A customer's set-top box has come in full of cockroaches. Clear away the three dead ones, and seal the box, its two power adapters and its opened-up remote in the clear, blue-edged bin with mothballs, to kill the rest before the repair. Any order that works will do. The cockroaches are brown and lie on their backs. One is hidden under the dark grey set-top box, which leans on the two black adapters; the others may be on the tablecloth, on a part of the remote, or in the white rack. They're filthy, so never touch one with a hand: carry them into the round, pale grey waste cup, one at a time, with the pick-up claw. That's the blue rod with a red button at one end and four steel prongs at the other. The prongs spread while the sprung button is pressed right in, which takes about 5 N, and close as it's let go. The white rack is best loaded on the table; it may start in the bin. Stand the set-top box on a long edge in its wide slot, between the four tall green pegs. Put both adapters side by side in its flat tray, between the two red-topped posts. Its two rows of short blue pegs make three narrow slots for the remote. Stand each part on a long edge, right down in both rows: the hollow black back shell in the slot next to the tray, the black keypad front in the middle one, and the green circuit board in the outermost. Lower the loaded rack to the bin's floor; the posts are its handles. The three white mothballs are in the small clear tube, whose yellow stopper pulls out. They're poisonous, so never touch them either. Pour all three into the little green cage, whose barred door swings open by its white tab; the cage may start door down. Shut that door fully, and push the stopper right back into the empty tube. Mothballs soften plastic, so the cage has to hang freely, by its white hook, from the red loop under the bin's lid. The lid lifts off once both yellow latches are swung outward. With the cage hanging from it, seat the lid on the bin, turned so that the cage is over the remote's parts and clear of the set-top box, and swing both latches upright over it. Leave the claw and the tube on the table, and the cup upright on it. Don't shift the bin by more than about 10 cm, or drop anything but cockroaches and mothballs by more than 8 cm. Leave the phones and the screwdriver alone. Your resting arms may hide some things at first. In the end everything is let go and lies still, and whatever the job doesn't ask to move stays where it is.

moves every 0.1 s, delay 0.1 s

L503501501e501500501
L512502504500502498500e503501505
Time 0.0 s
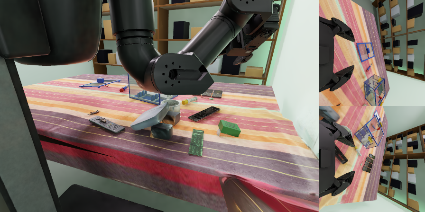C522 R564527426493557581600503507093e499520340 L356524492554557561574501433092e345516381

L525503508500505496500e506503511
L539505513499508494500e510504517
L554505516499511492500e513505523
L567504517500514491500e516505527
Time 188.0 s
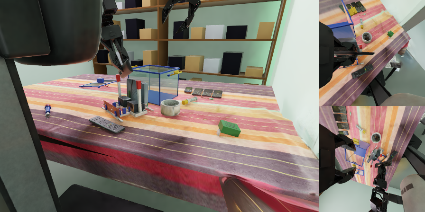C522 R510493440446581523419443512063e552413358 L466532418534592481416521450010e372447460

hold
hold
L498512505501497503490e507506500
L495538516503492511490e525517499
L488565523506487520490e546529496
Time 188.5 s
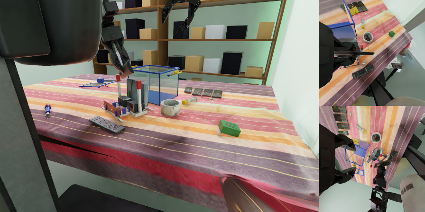C522 R510493440446581523419443512063e552413358 L465535421532594484417519447010e375449459

L480577523509486525490e556537490
L476567515509488523490e552536486
L482543506507493516490e535525487
L492519501503498507490e516511493
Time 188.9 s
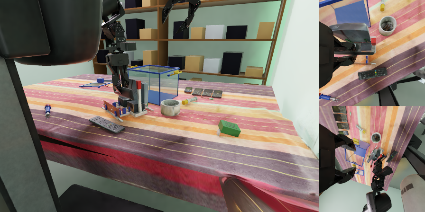C522 R510493440446581523419443512063e552413358 L458560430504600499425502434010e393461456

L498505499
hold
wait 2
L498505500498500502490
L498509500497501504490
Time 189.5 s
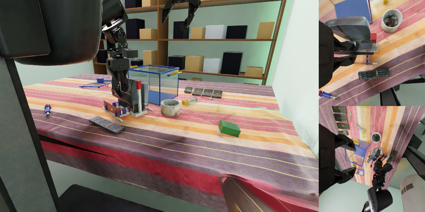C522 R510493440446581523419443512063e552413358 L457564429500600499425500434010e396463455

L499510502497501504490
L500507501498501503490
L500507502
L501507501
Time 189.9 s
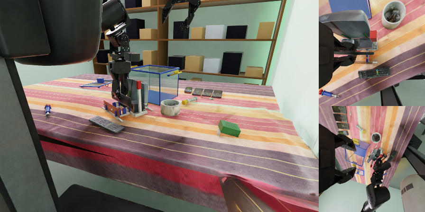C522 R510493440446581523419443512063e552413358 L456567429496600495425494435010e398462455

L500506500
L500506499
L500506500
L500506499
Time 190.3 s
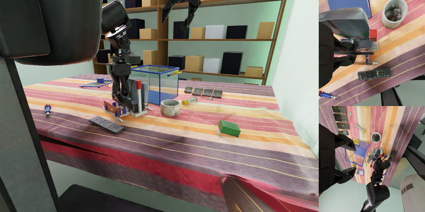C522 R510493440446581523419443512063e552413358 L456569429495600496425494435010e398463454

L500504499
L501504499
L501505500
L500505500
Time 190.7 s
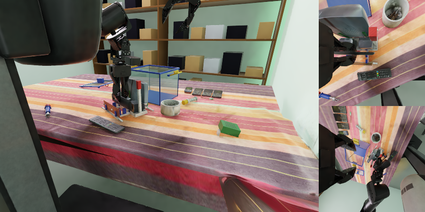C522 R510493440446581523419443512063e552413358 L456571429495600496425494435010e398464454

L500505500
L501505500e498509498
L500506499e498510498
L499506498
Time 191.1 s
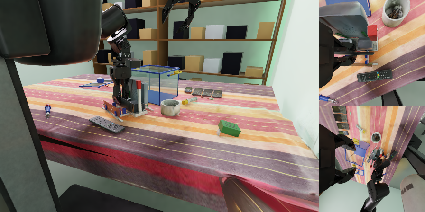C522 R510493440446581523419442512063e552413358 L457573430495600496424494435010e398466454

L500505499
L500505499
L499504499
L500502499
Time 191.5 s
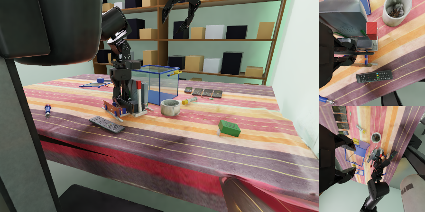C522 R510493440446581523419442512063e552413358 L456574430495600496425494435010e398468453

hold
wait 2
L500501499500500500514
L499501499500500500509
L500500500500500500507
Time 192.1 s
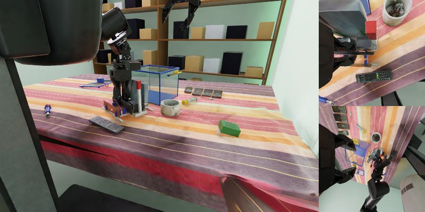C522 R510493440446581523419442512063e552413358 L457575429495600496425494435014e398468453

hold
hold
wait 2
L500494500
L500488500
